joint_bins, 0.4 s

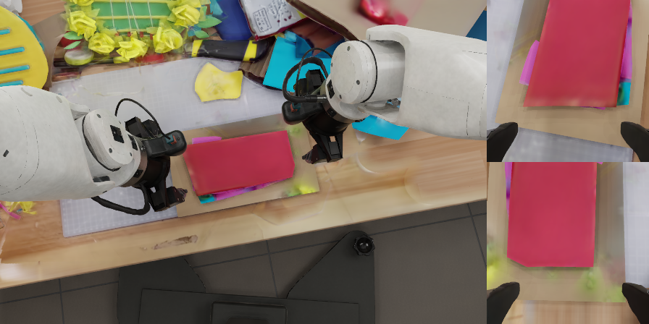R joints 18 -56 -49 -97 52 16 37, 387 -102 64, -6 29 -95, 98 20 1, 81. L joints 140 76 -97 -121 -103 -3 -4, 327 122 65, 11 -31 -94, -94 -34 0, 81. Camera 142 -3 893, 23 1 -97, 0 -100 -1

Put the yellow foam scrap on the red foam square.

87 95 192 183 103 175 149 255 128 128 128 128 128 128 128 255
